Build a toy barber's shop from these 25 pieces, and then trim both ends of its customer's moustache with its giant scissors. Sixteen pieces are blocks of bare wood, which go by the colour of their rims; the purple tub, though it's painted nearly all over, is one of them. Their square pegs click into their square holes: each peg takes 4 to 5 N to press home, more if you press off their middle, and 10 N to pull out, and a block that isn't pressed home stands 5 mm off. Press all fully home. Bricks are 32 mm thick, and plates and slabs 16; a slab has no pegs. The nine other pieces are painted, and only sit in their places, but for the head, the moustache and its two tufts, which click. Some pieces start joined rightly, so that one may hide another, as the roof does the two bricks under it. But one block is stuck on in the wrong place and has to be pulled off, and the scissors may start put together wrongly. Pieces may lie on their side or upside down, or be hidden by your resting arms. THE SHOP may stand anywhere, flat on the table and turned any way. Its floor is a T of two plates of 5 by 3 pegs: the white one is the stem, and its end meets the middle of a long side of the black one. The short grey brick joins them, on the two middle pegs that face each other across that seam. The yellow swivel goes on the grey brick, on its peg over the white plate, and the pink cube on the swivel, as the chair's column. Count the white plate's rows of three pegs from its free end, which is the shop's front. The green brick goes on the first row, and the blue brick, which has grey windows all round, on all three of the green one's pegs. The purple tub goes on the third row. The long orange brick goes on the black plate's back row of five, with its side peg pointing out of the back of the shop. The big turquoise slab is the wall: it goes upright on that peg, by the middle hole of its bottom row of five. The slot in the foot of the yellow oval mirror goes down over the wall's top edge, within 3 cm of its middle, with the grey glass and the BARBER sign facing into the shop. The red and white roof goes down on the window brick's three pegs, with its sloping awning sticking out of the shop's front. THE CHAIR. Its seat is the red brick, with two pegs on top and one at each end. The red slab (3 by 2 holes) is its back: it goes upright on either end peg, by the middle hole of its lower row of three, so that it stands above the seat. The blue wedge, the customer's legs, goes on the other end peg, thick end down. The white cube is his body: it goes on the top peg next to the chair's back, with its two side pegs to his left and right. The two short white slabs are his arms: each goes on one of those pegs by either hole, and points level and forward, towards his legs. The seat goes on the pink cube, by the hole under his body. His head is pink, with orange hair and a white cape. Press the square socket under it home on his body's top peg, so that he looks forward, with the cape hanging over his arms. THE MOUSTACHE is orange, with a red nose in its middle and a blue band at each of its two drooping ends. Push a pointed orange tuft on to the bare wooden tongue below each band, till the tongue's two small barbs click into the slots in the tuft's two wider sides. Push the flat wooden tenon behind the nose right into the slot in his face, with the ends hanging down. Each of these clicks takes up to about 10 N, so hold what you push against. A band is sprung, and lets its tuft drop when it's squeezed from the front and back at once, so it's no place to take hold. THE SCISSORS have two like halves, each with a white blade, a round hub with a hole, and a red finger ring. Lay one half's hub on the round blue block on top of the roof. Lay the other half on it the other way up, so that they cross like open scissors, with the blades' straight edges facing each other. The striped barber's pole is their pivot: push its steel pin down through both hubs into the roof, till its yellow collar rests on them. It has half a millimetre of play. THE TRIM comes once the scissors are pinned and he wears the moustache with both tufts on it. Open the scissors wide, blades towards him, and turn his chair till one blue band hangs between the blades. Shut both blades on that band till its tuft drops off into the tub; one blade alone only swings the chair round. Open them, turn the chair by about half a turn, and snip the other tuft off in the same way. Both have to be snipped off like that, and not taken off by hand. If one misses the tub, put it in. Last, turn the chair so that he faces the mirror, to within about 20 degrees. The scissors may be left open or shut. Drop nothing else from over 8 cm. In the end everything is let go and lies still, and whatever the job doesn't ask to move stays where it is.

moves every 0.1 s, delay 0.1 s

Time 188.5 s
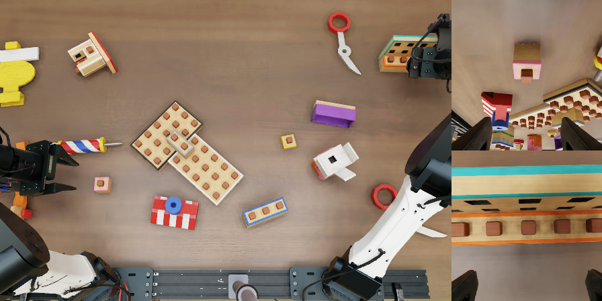C572 R625707370506588547600497493081 L423699300551586500499500600051

R498491513507496502500
R498490512507496502500
R498491512506496502500
R498492511506497501500
R498492509505497501500
R498493508504498501500
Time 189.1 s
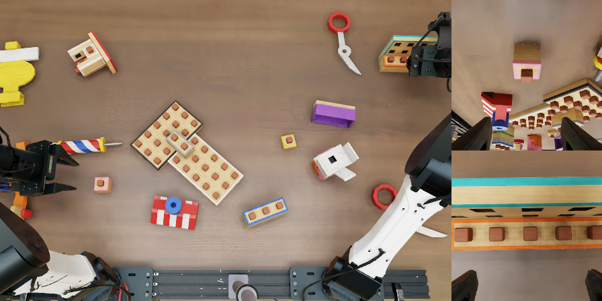C572 R625706371505587549600498494081 L423699300551586500499500600051

R498494507504498501500
R498494507504498501500
R498494507504498501500
R498494506504498501500
R498494506504498502500
R498495505503498501500
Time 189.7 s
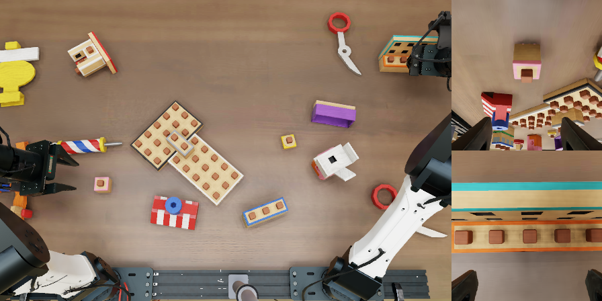C572 R625706372504587549600498495081 L423699300551586500499500600051

R498495505503498501500
R499495504503498501500
R499495504503498501500
R499495504502498501500
R499495504
R499495504
R499496503
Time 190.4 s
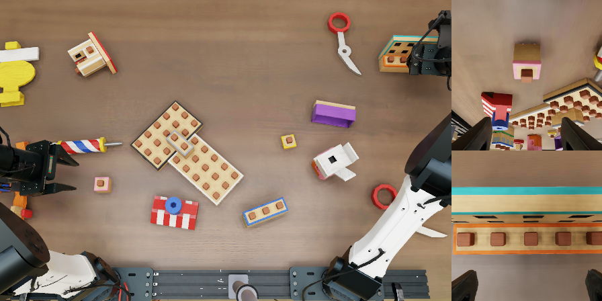C572 R624706373504586550600498495081 L423699300551586500499500600051

R498497503
R498497503
R498498502
R498499501
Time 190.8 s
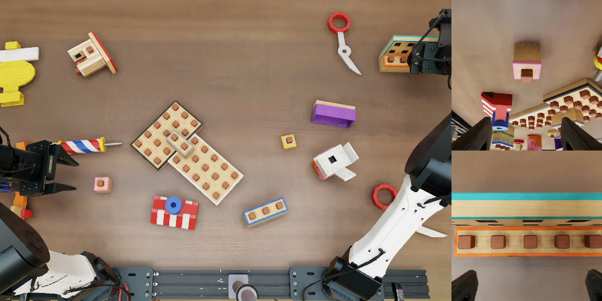C572 R625705373504586551600498496081 L423699300551586500499500600051

hold
R500506507501499501507
R501512512502499501507
R501512511
R500512511
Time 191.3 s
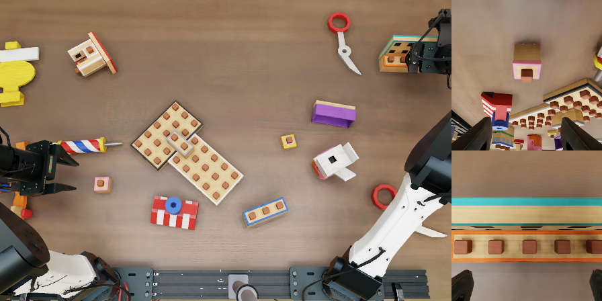C572 R625708374503586551600499496087 L423699300551586500499500600051

R500507512
R500504514503500499500
R499504513503500499500
R499503511
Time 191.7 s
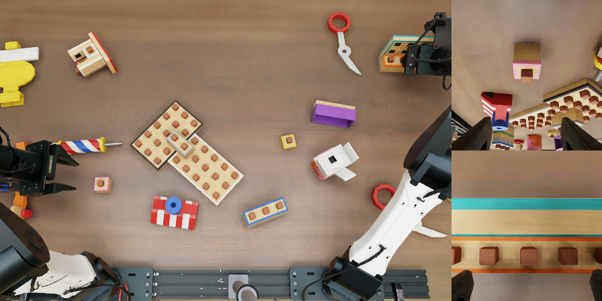C572 R625712376503586550600499496087 L423699300551586500499500600051

R499504509
R501504509
R501504510
R500503509
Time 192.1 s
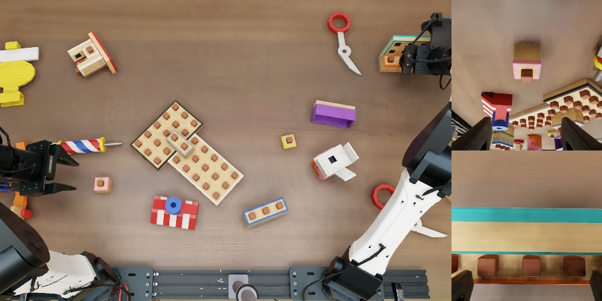C572 R625714377502586551600499497087 L423699300551586500499500600051

R500500508
R500497506
R501496506
R501496506
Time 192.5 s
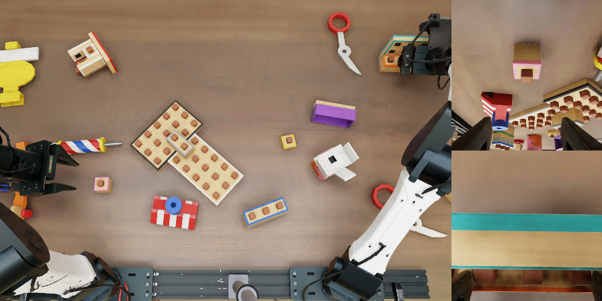C572 R625715378502586551600499497087 L423699300551586500499500600051

R500496505
R500497505
R500497505
R500497505
R500497504
R500497504
R500497504
R500497505
R500497504
R500497504
R500498504
R500498503
R500498503
R500498503
R500498503
R500498503
R500498503
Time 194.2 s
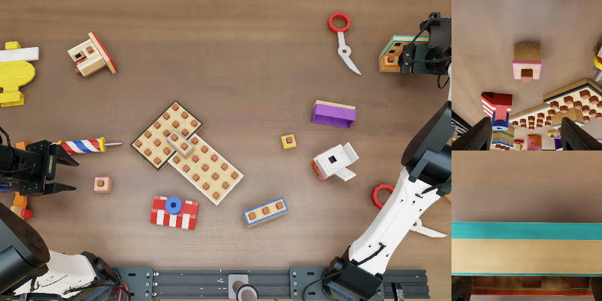C572 R625715379503586552600499497087 L423699300551586500499500600051

R500498502
R500498502
R500498502
R500498502
R500498502
R500498502
R501499501
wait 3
R501499501500500500474
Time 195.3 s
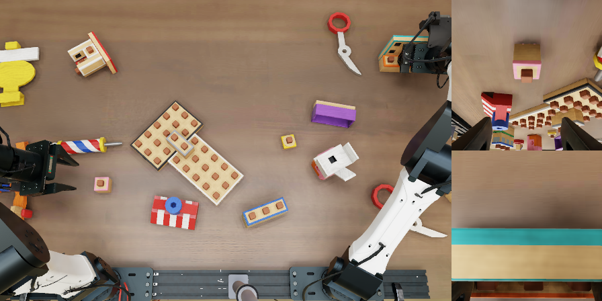C572 R625715379503585552600499497087 L423699300551586500499500600051

R501499501500500500474
R501499500500500500485
R501499500500500500485
R501499500500500500485
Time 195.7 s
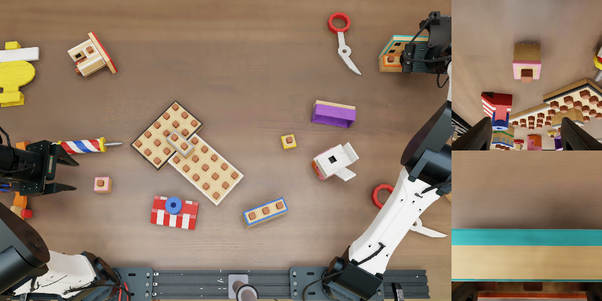C572 R625715379503585552600499497077 L423699300551586500499500600051

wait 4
R498483495498500501490
R495466491497500502490
R482461491499497502490
R470461493502494501490
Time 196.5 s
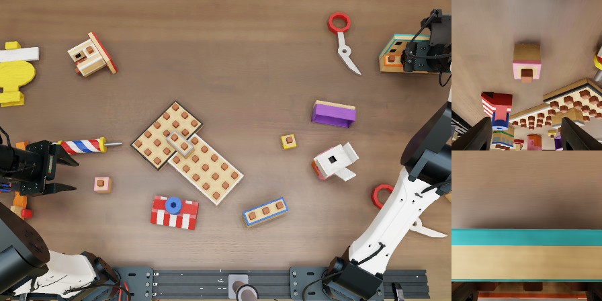C572 R624712378502587550600500497077 L423699300551586500499500600051

R464466493504492501490
R456463493505491501490
R455459494507491500490
R455459494508492500490
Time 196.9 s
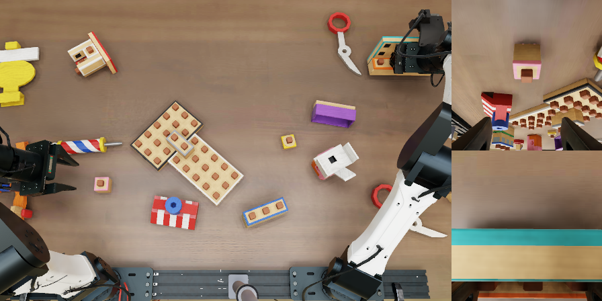C572 R616710375497588547600503501077 L423699300551586500499500600051

R469463498508494500490
R469465498508494498490
R467468495507494497490
R464470490506494497490
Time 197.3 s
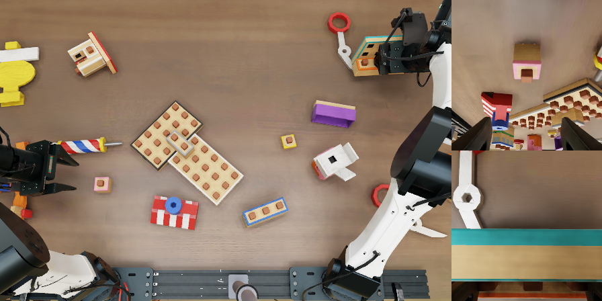C572 R602706372493588547600503509077 L423699300551586500499500600051

R460467491507494497490
R460465493508493497490
R460466492508494498490
R473470496507496498490
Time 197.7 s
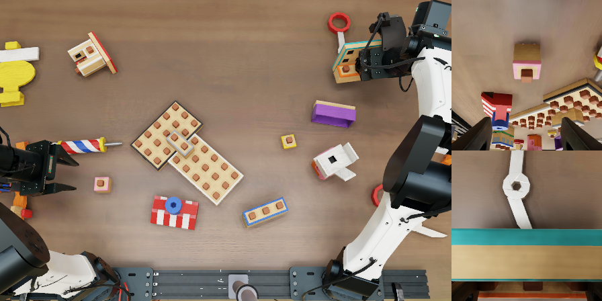C572 R589703368490589545599503517077 L423699300551586500499500600051

R473473495507496498490
R470474493506496499490
R462474489506494499490
R470473493506495499490
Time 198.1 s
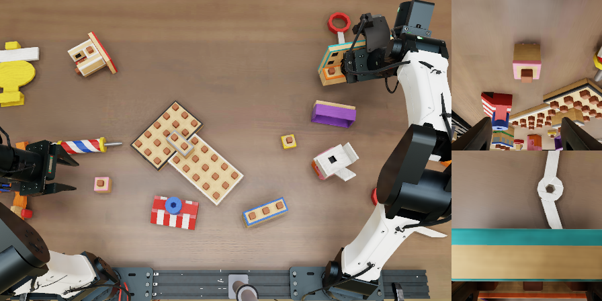C572 R579700366488588545598502522077 L423699300551586500499500600051

R470474490505495499490
R471477485502496500490
R466480477500496500490
R470481479500496500490
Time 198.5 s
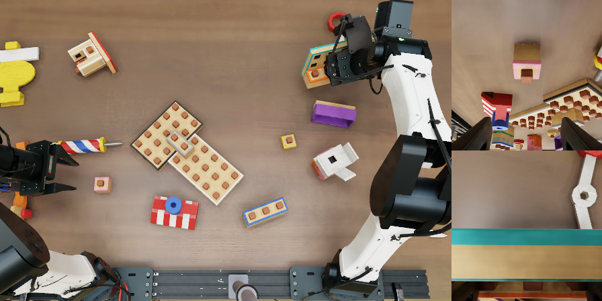C572 R569697364485588545596502528077 L423699300551586500499500600051

R466480480501495500490
R465479482502495500490
R463479482502495500490
R458479481502494500490
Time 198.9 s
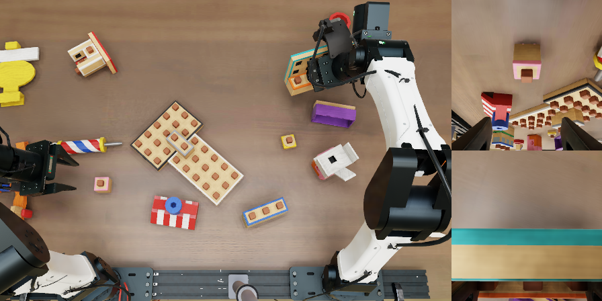C572 R557695359482589542594503535077 L423699300551586500499500600051

R458480482503494500490
R460482481503494500490
R460483485505494501490
R460483490507495501490
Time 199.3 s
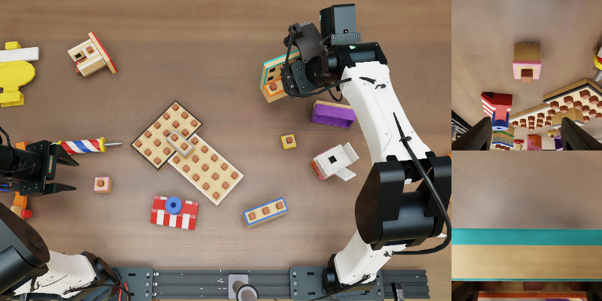C572 R542693355478589540590503543077 L423699300551586500499500600051

R459482494509495501490
R473481499509497502490
R473485498508497502490
R471490495506497501490
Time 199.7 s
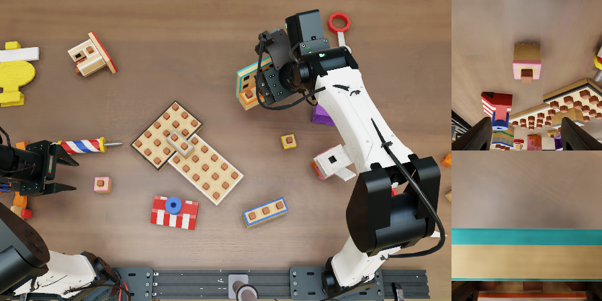C572 R529693353475589539587502550077 L423699300551586500499500600051

R464494492505495501490
R469494493504496501490
R468492495505496502490
R468490498506496502490
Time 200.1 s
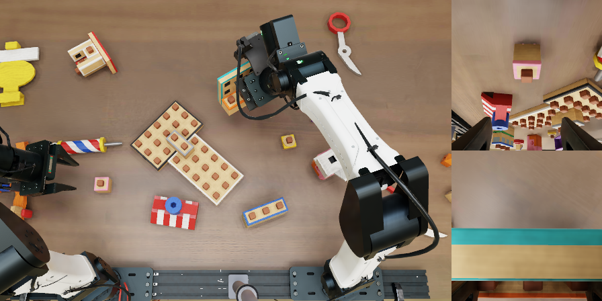C572 R518693350472588539583502555077 L423699300551586500499500600051

R462488500507496502490
R468488501507496502490
R466489501506496503490
R465490500506496503490
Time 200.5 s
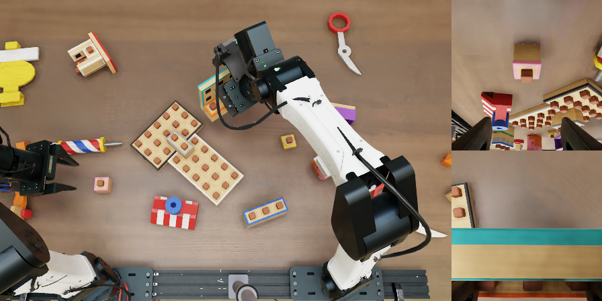C572 R509693347470588538580501560077 L423699300551586500499500600051

R460492499506496503490
R468492500505497503490
R467492497504496502490
R466493496504496502490
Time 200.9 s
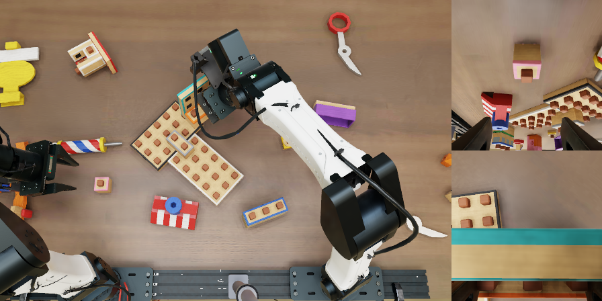C572 R497694344467587536576502565077 L423699300551586500499500600051

R462494493503495501490
R457496491503494501490
R455495491503494502490
R457494493504494502490
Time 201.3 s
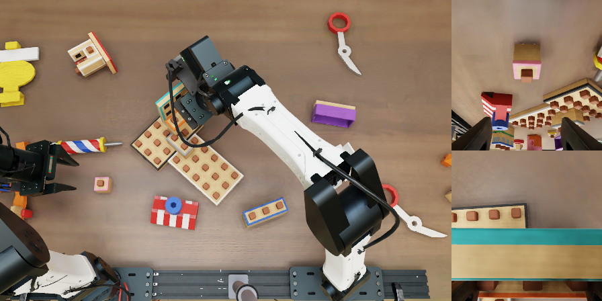C572 R484695341465587534571501570077 L423699300551586500499500600051

R472492497503497502490
R471492498504497503490
R471493497504497503490
R467493497504497503490
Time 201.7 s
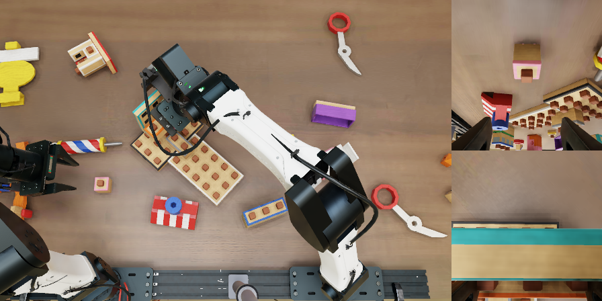C572 R474695338462587532567502574077 L423699300551586500499500600051

R475493498503497502490
R479495499503498502490
R486498501503500502490
R486501501503501502490
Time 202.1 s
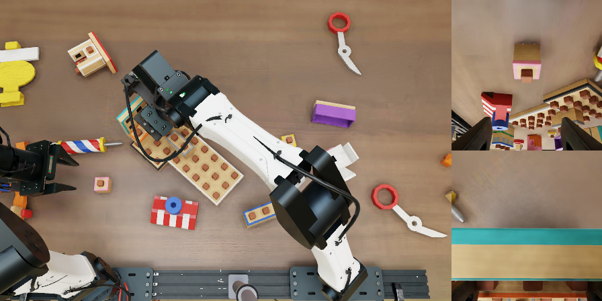C572 R465697336460586531563501577077 L423699300551586500499500600051

R487501502503501502490
R487496502504500503490
R489494505505501503490
R491492508506502504490
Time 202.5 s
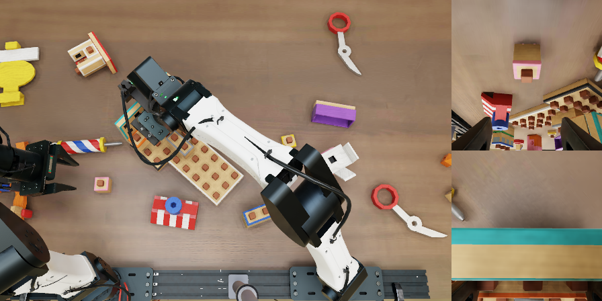C572 R463701335462588530563502577077 L423699300551586500499500600051

R492495508505502504490
R492498507505502503490
R493501506504502503490
R494501505504501502490
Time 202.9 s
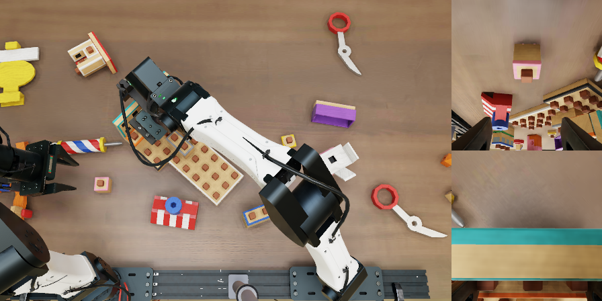C572 R462701336461587532564501577077 L423699300551586500499500600051

R496499504504501502490
R497498503504501502490
R497497503503501502490
R497497502503501502490
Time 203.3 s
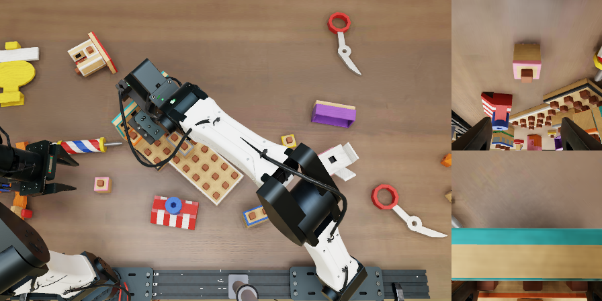C572 R461702336461586533565501576077 L423699300551586500499500600051

R498496502503500502490
R497496502503500502490
R498496502503500502490
R498496502503500502490
R498496502503500502490
R498496502503500502490
R498496502503500502490
R498495502503500502490
R498493502503500502490
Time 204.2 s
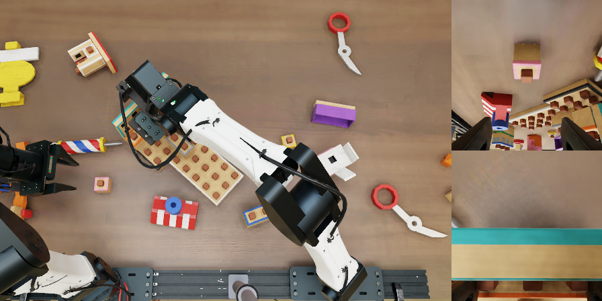C572 R461703336461586533565501576077 L423699300551586500499500600051

R498492502
R498491501
R499491501
R499491501
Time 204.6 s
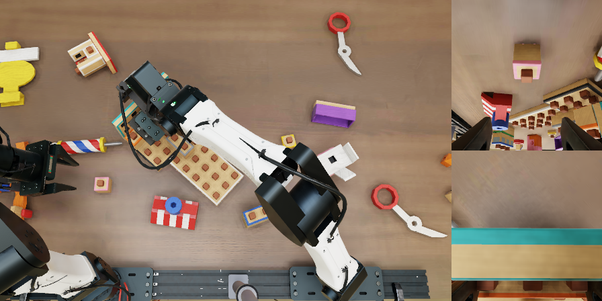C572 R461703336460585534565500576077 L423699300551586500499500600051

R499491501
R499495501
R499498501502501501490
R500499501
R500500501502502500490
R500500502502502501490
R499498502
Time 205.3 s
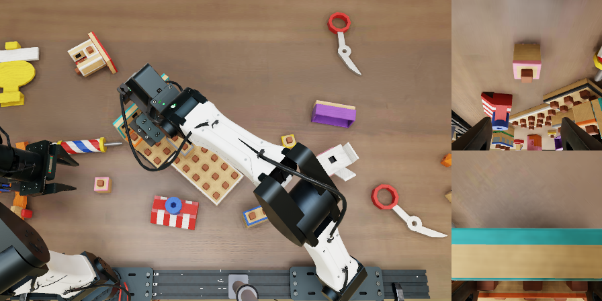C572 R461705336461585535565499576077 L423699300551586500499500600051

R500498502
R499496502
R499495502
R500495501
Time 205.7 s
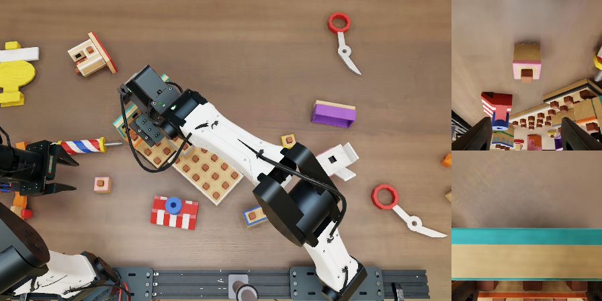C572 R461705337461585535566499575077 L423699300551586500499500600051

R500496501
R500496501
R500495501
R500495501
R500495501
R500495501
R500495501
R500495501
R500498500
R500500500501501500490
R500502499
R499502500
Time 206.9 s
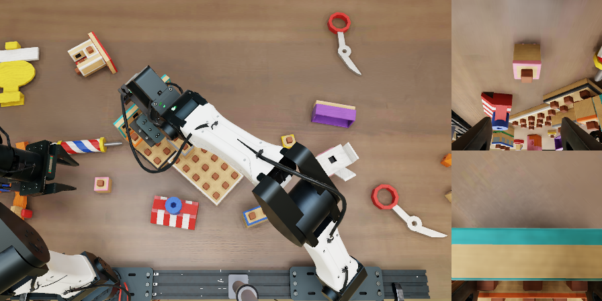C572 R461706337461585536567499575077 L423699300551586500499500600051

hold
hold
hold
hold
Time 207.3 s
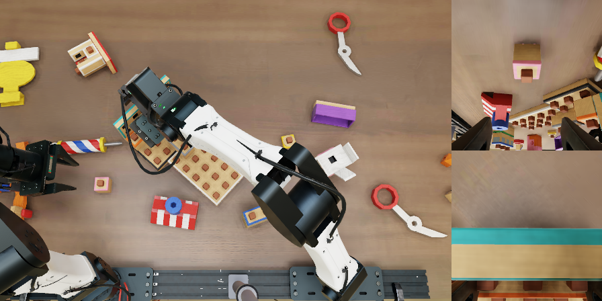C572 R461707337461585537567498574077 L423699300551586500499500600051

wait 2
R500501499499501500490
R500502498
R500502498
R500502499
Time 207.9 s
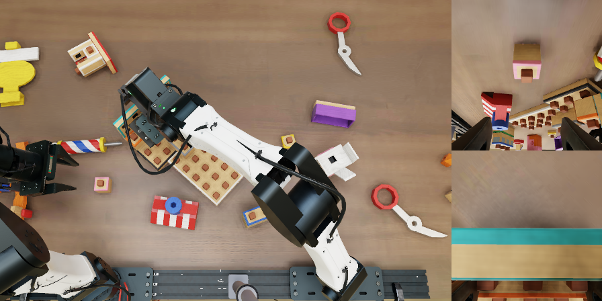C572 R461707337461585537567499574077 L423699300551586500499500600051

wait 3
R500502500
R500503500
R500504500
R501506500
R501507500
R501507500
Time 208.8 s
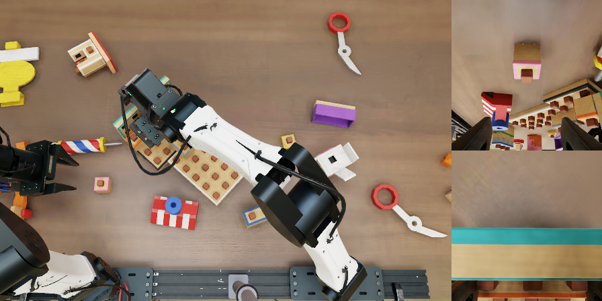C572 R461707336461585537568499574077 L423699300551586500499500600051

R500507501
R500507501
R500508501
R500509500
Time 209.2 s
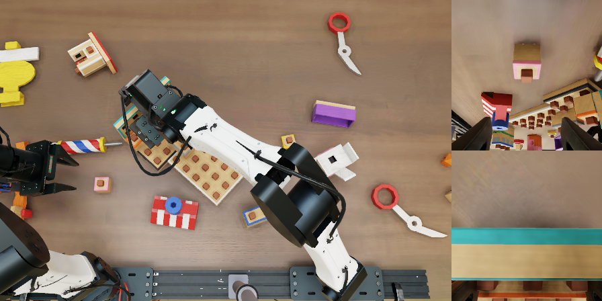C572 R461708336461584537568499574077 L423699300551586500499500600051

R500509500
R501510500
R501510500
R501509500
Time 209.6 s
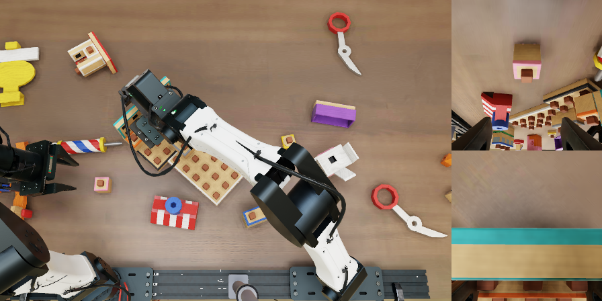C572 R461708337461584537568499574077 L423699300551586500499500600051

R501509500
R501509500
R501509500
R501509500
R501509500
R501509500
R501509499
R502508499
R503508498498500497490
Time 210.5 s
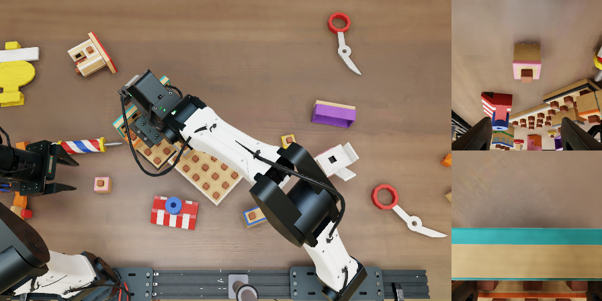C572 R460708337460583538568499574077 L423699300551586500499500600051

R503508497498500497490
R503508497498500497490
R502492497499501498490
R502476498500501499490
R503471496500502499490
R502467495500503499490
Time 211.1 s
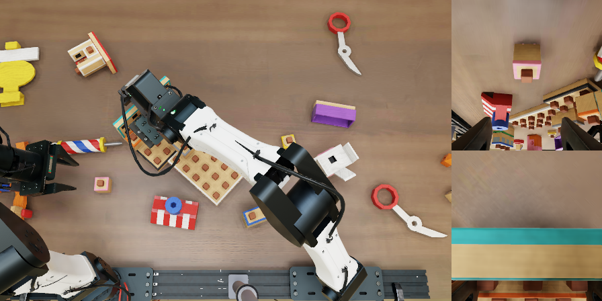C572 R460708337461584538568499573077 L423699300551586500499500600051

R502467495501503499490
R502466495501503499490
R502473498
R503478502
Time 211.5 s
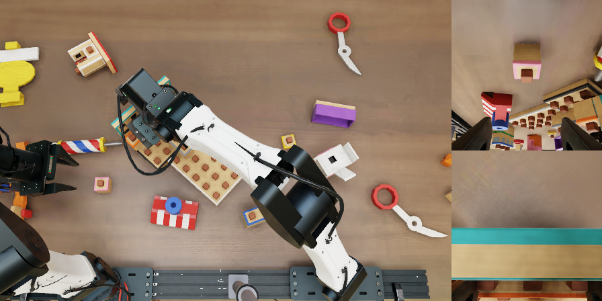C572 R461705335465586537570498572077 L423699300551586500499500600051

R503482503
R502485503502500502490
R502488503
R501488502
R501491502501499502490
R500493502501498502490
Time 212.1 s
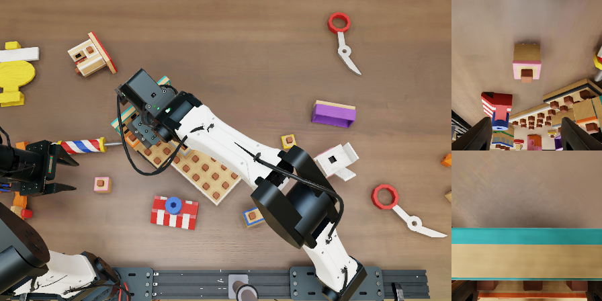C572 R461705335465586537570497571077 L423699300551586500499500600051

R500493502501498502490
R501493502
R501493502
R501492502
